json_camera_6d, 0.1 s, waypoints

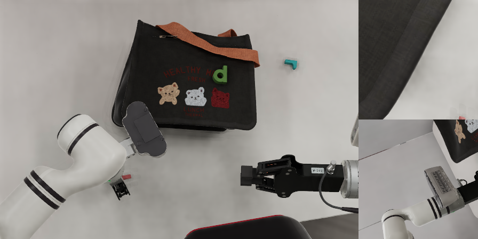R 105 85 778, -100 -2 9, 7 58 81, 16. L -120 117 1007, 1 26 97, 46 86 -24, 15. Camera 1038, 0 -26 -97
{"right": {"position": [0.105, 0.085, 0.778], "rotation": [0.071, -0.817, 0.572, 0.066, 0.576, 0.815], "gripper": 0.016}, "left": {"position": [-0.120, 0.117, 1.007], "rotation": [0.889, -0.443, 0.114, 0.457, 0.858, -0.235], "gripper": 0.015}}

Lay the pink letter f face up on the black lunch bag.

{"right": {"position": [0.104, 0.085, 0.779], "rotation": [0.064, -0.820, 0.569, 0.057, 0.572, 0.818], "gripper": 0.015}, "left": {"position": [-0.113, 0.107, 0.973], "rotation": [0.932, -0.355, -0.072, 0.324, 0.907, -0.270], "gripper": 0.000}}
